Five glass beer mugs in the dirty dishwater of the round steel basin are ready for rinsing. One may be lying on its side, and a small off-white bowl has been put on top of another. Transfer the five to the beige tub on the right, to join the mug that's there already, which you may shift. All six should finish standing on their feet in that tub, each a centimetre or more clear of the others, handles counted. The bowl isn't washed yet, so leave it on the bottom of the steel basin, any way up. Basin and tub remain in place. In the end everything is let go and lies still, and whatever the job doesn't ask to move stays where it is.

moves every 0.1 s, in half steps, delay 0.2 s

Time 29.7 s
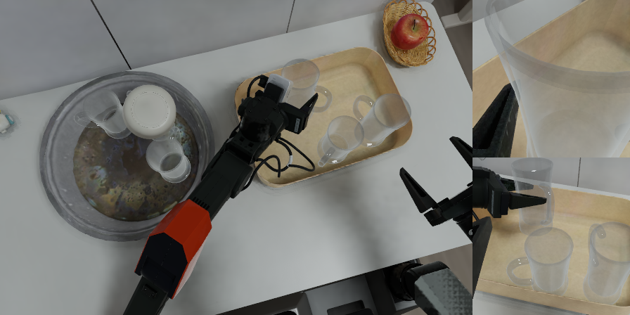C576 R573638286450514586586500550092 L536681333560529575580484442066

L529530509520504510490
L515526505511502505490
L508524502504500501490
L501518502500498500490
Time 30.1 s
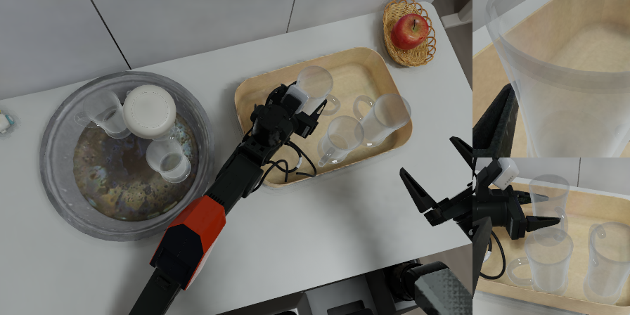C576 R573638286450514586586500550092 L541689334561526575578498437066

L501524502
L501524502498498501519
L501522502497498503519
L501522502497498503515
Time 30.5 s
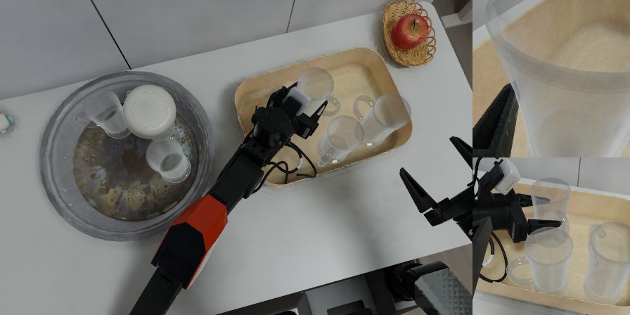C576 R573638286450514586586500550092 L542689335561524575578498437068

L500528500
L500534500
L500532500
L502528499
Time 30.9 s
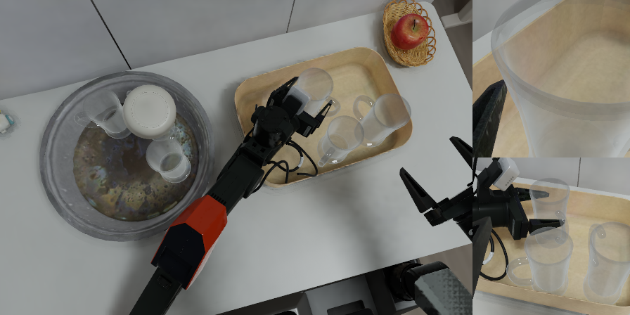C576 R573638286450514586586500550092 L542686335561522576578498437084

L502524499
L501516498
L500508500
hold
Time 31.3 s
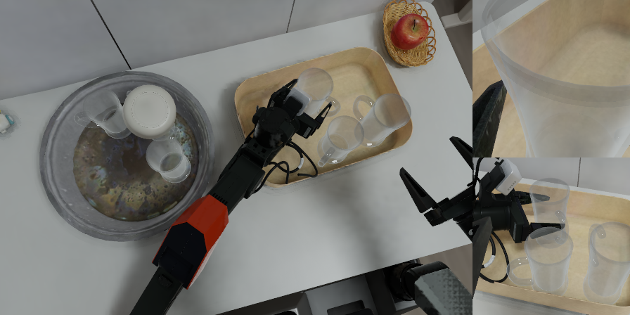C576 R573638286450514586586500550092 L542689335561524576578498438084

hold
hold
hold
hold
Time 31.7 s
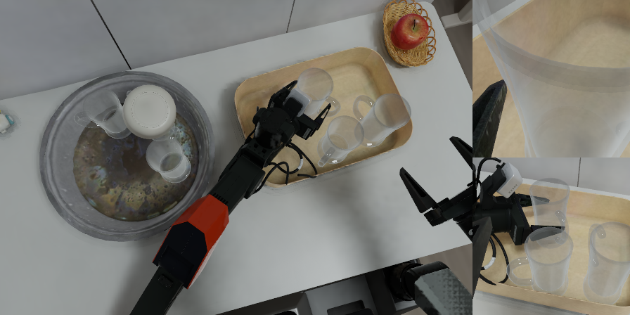C576 R573638286450514586586500550092 L542690335561525575578498438084

L495498494
L491498489
L483492480
L476466474
L469456464505500497500
L463460458
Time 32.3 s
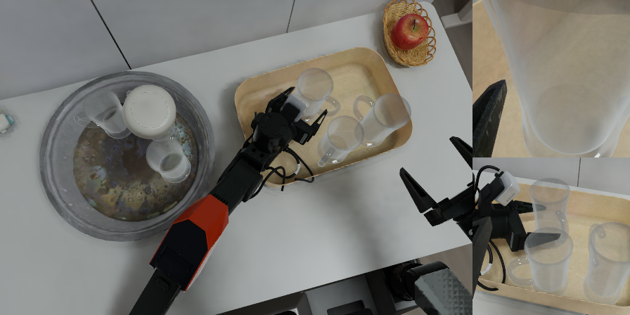C576 R573638286450514586586500550092 L540694332560528575578498438084

L461452461503500503500
L461438470506500508500
L441410468505500512505
L420392462504498516505
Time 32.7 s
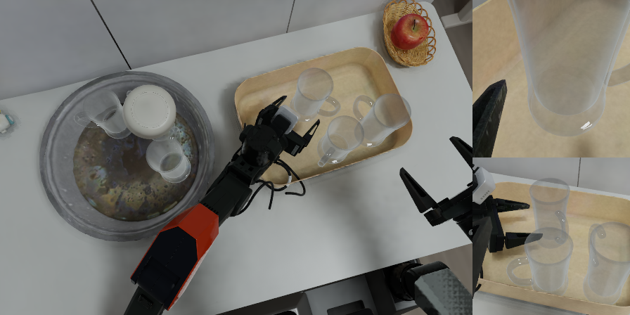C576 R573638286450514586586500550092 L534687324560528575578501437084

L400388451503494511506
L392396443500492506500
R486502504498496499500 L384416434496490505500
R470504510494494498500 L382424434495490503500
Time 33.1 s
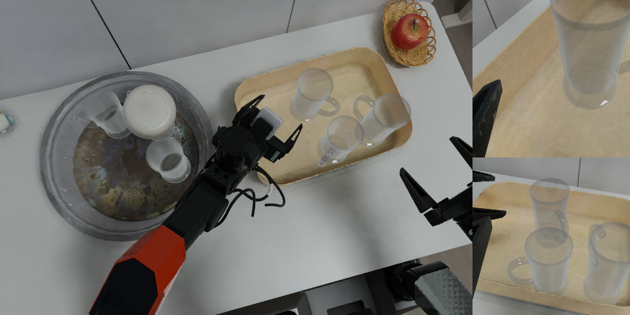C576 R573638286450514586586500550092 L517671315555534576579509439091

R437508515488486497500 L381428431496490501500
R407514518485480494500 L381430429498488499500
R375522519484478491500 L380432427499488498500
R353528519481480488500 L381434423499488498500
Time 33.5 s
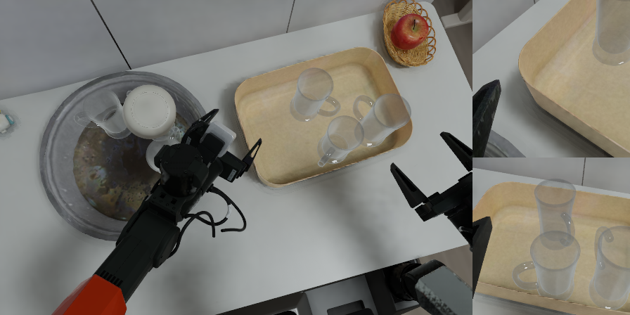C576 R568638288449517584586501552092 L498661304549539578582507444091

R338532512481480486500 L381436423501484496500
R333538509482484484500 L384438422504484495500
R333544507484488483500 L384442420504484495500
R334548505486490483500 L382442419506482495500
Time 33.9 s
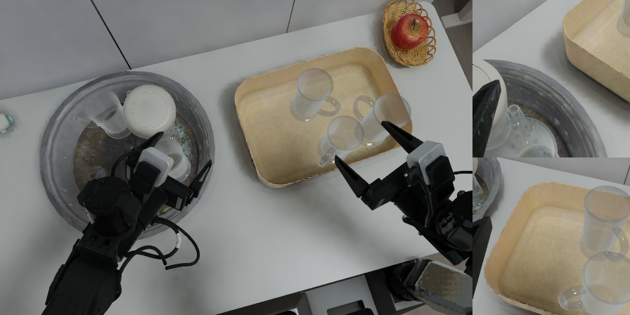C576 R545639291444526578582503558092 L476651290543540581587505451091

R337552502488492484500 L383442415507480496500
R339554502488494484500 L384444413507476496500
R339558500490496485500 L388446413508474494500
R339562500494498486500 L390446413510472495500
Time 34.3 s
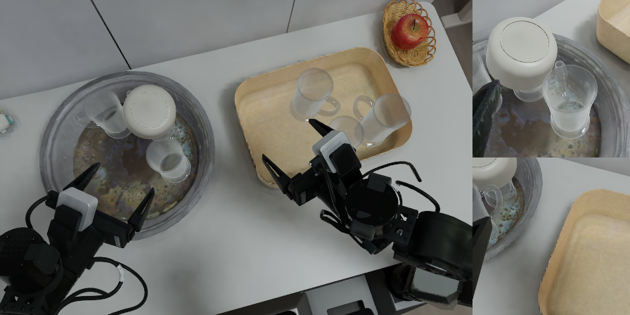C576 R517642292442534574579503561092 L454642275535539585592502461091

R340570498493498488500 L404448422511472497500
R342576499493498488500 L418454432511472499500
R358586502495498488500 L444468450509478498500
R370594501497498491500 L463476464506482500500
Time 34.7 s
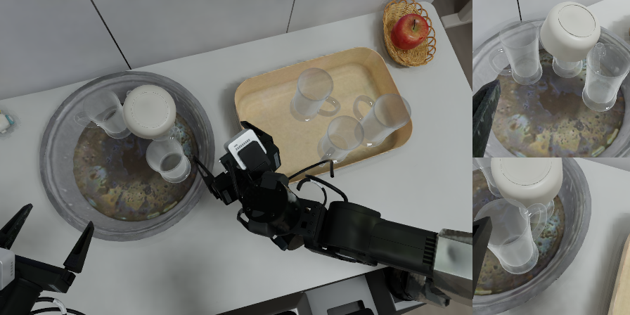C576 R490646292443538573579503561092 L435634260523535591597499476091

R407592504497498491500 L485486479504492501500
R438582505497500491500 L497488489
R470554504498500493500 L502492492
R487524500 L502492492
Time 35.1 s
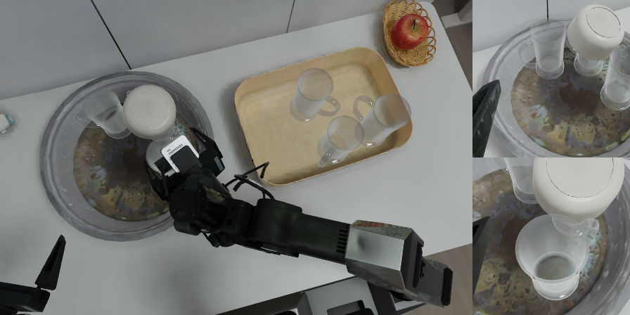C576 R470658293444541571579501562092 L428632255515533593599498485091

R496506499 L504494493
L504494493
L504494495
L501496496
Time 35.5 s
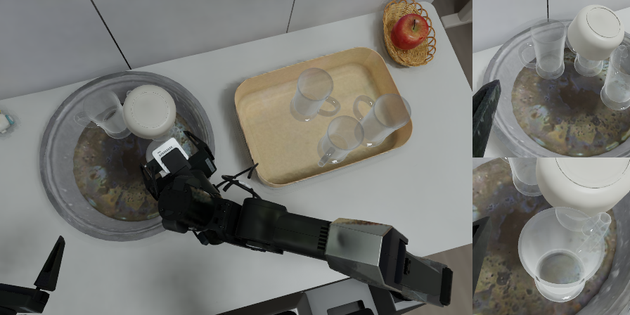C576 R467663293445543571579500561092 L428631255515532593599498485091

hold
hold
hold
hold
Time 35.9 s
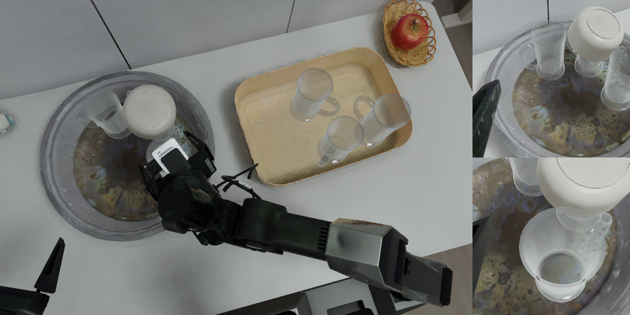C576 R467662293444543571579500562092 L428631254515532594599499485091

hold
R495524503
R490548505498500499500
R489576509
R488590513497502495500
R494586515498502493500
R495576515498500493500
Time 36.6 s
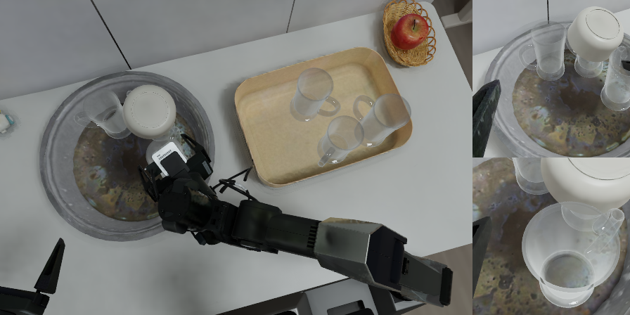C576 R465671294444542571579501561092 L428631254515532594599499485091

R496556513
R498544512
R500528506
R501518504
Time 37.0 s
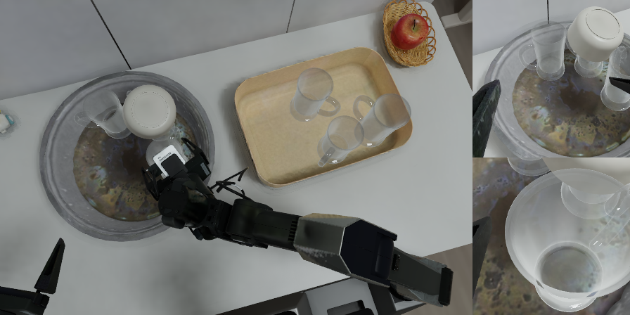C576 R463682296444543571579501561092 L428631254515532594599499485091

R501508504499502498460
R501506504498502499460
R501506502500500500460
R501506502500500500460
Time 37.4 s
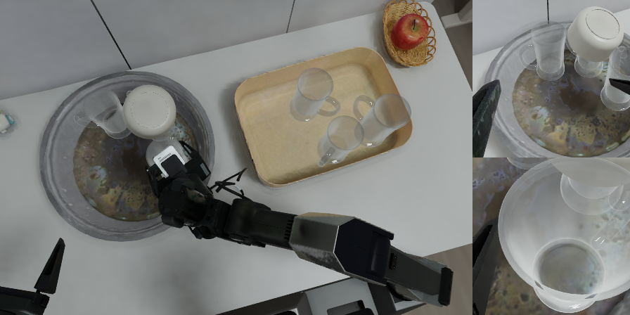C576 R463683296445544571579500561074 L428631254515532594599499485091

R504484501498502499460
R507464498498502501460
R513440491494508513490
R520418483491514524490
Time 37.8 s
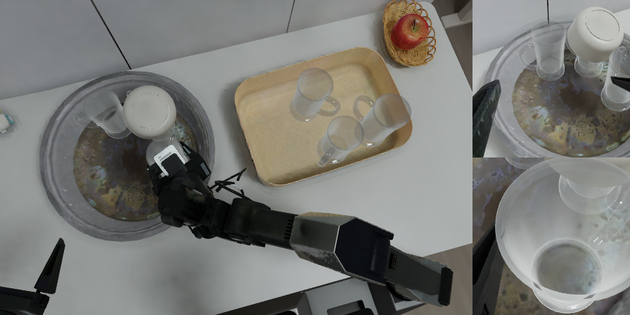C576 R464683296446545571580500561070 L428631254515531594599499485091

R512422487498508520490
R502432492506502516490
R500448500504502514490
R499458502503502511490
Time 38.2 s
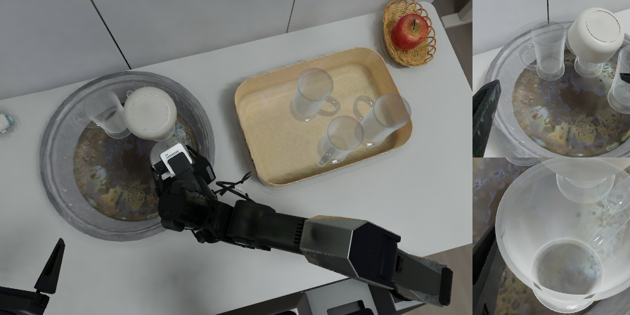C576 R467679294448548571583507556070 L428631254515531594599499485091

R500462500503502509490
R499462502503502509490
R500466500503500509490
R498476499502500507490
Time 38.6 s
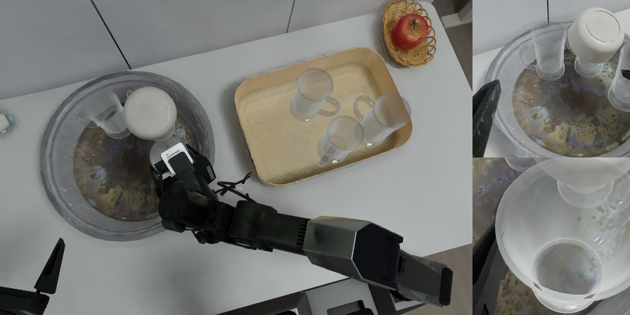C576 R467676294447546572583508556070 L428631254515531594599499485091

R500490500
hold
hold
hold
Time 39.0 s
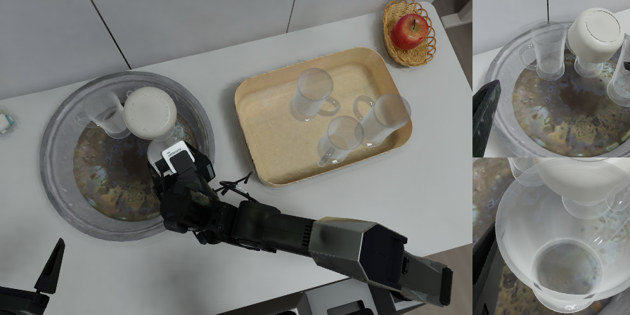C576 R466673294446543572582511556070 L428631254515531594599499485091

R512476495499504504490
R521448492497508510490
R543412496500508513490
R560388503504510514490
R590394529509512505490
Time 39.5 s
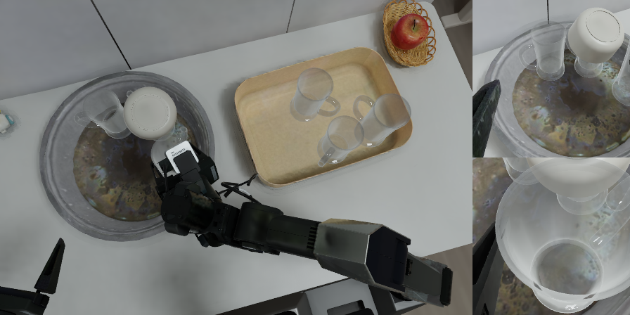C576 R469670293448544573584512553070 L428631254515531594599499485091

R606408550512512495490
R621432578514516488490
R625450591515518484490
R623474597513518483490 L503520520498502485500
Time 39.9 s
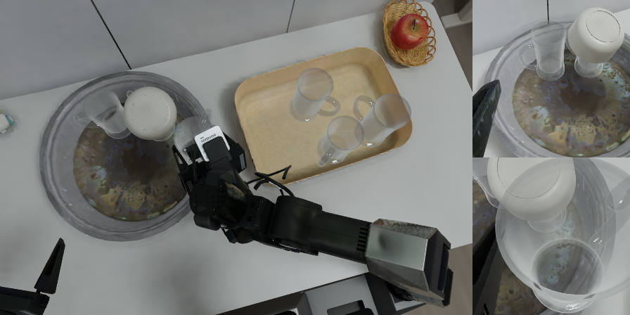C576 R487653300455540580588506547070 L428631254515531594599499485091

R618490600511520484490 L506540537496504470500
R599518590505520489490 L511572560491508453500
R580540580502520492490 L511592576486510442500
R551576561496520499490 L513610583481512438500
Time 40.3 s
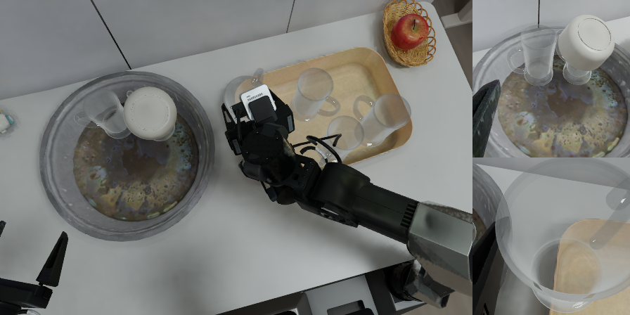C576 R505651316467538586592492538070 L430633258520528594598486484091

R531602549490520505490 L513612583478512439500
R514608536490516505490 L516608580478512441500
R507606525489512503490 L516606578477512443500
R505586518491508503490 L521606577476512447500
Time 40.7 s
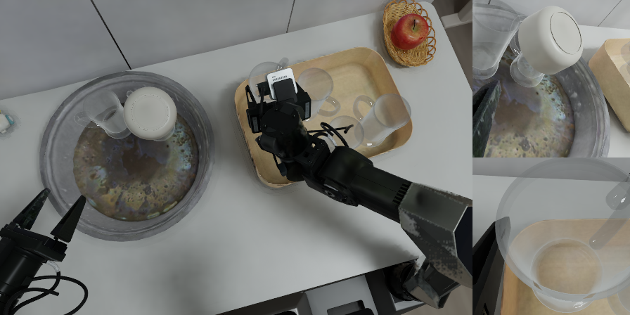C576 R514663326477539589596496526070 L432649273538523590581445480091

R504572516494506500490 L523608578474512448500
R503556511 L529602578477514451500
R502548507 L532598576478514456500
R503540503 L532578562483510472500
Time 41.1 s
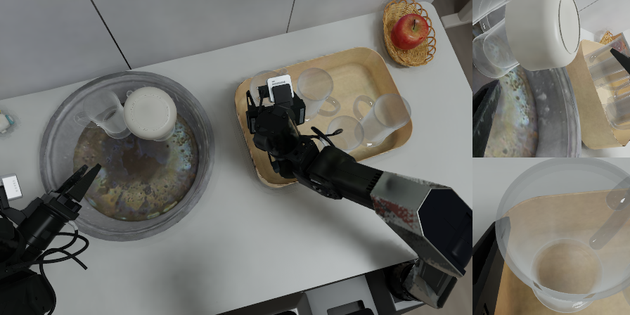C576 R515678329481543588598500521070 L436667290554516583549415484091

R503532503 L529558548490506485500
R503522503498502499515 L519528527494504492500
R501514502500502500515 L509518513
R501510502500500500512 L503510505
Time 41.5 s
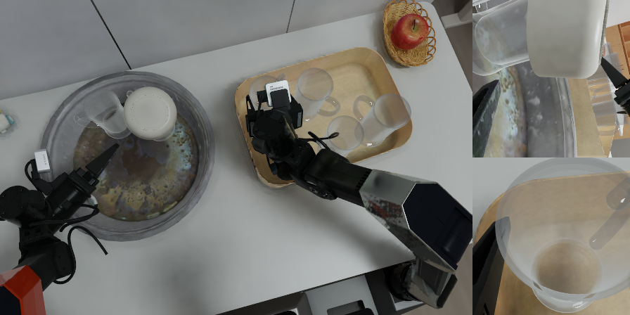C576 R515682329481543588598500521071 L441677299560513579536407488091

R502522499495498494500 L503512503
R504526499493500494500 L503512503
R504528499493500494500 L503512503
R504524499495500494500 L501510502
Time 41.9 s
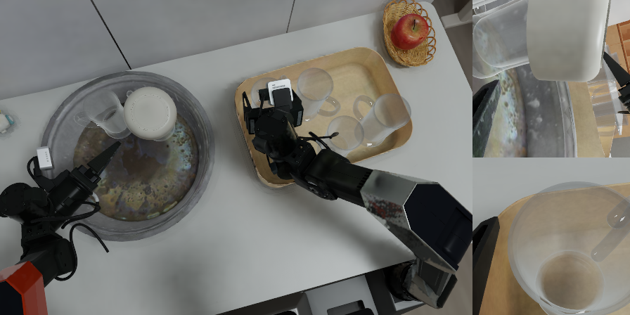C576 R515680330481540590598502520083 L441677299560513579536407488091

R502518499 L499506502
R502514499
R500508500
hold
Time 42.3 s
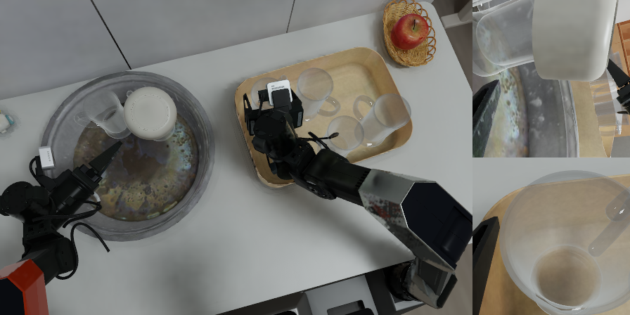C576 R515682330482542589598500520083 L441678299561514578535407489091

hold
hold
hold
R503490482 L514504523502500501500
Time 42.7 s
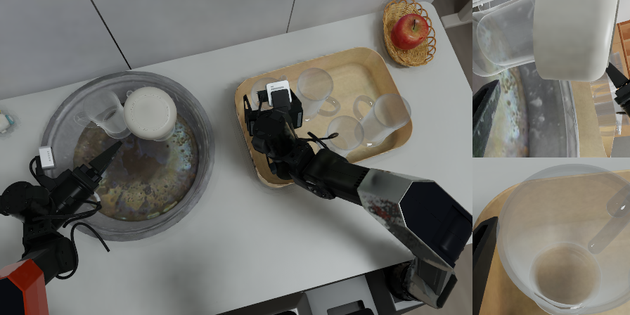C576 R515683330482542589598500520083 L441678299561514578535407489091

R508482467 L526506545502502501500
R512464439 L534508548
R515446421 L532506541504504499500
R534426412505490506508 L526504531
R553412412506484508508 L522506525
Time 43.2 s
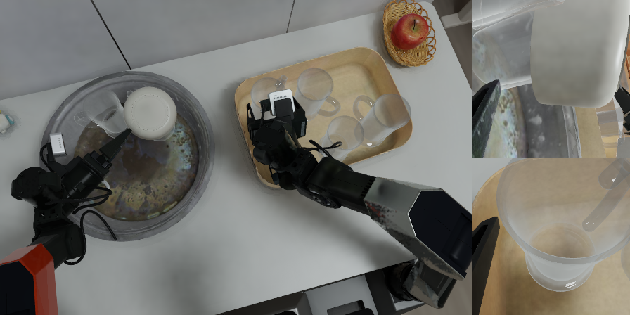C576 R518681321484544588598498519083 L447680308561513578535407488091

R584400423510482509505 L511500514
R601392434511480514500 L505498504
R617390445514480517500 L500496500502500501460
R627390452518482518500 L500496500502500501460
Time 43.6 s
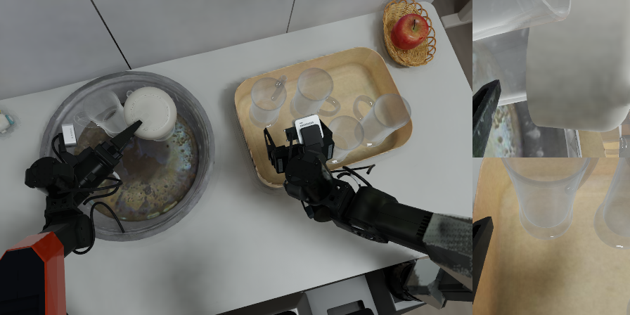C576 R528671308474544586595497530091 L449681311562513577535407487091

R631394451520486518500 L500496500502500501460
R634396450523488519500 L500498500500500500460
R631400447525492520500 L500498500500500500460
R629406444528496519500 L500496500502500501460
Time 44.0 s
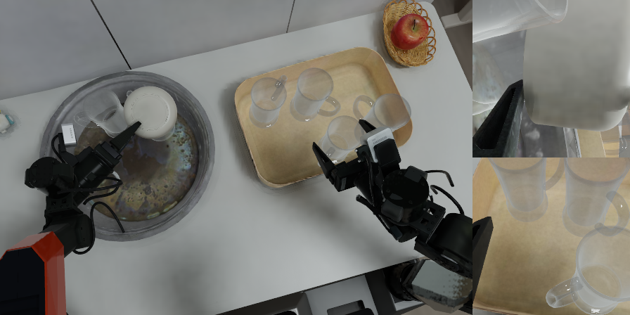C576 R550655298455535582588500547091 L449680311562512578535407487061

R607418448526500516500 L498486499
R595430455526508512500 L499478498
R565450465519508506500 L499464498500500500490
R549464477515512505500 L499450498501500498490
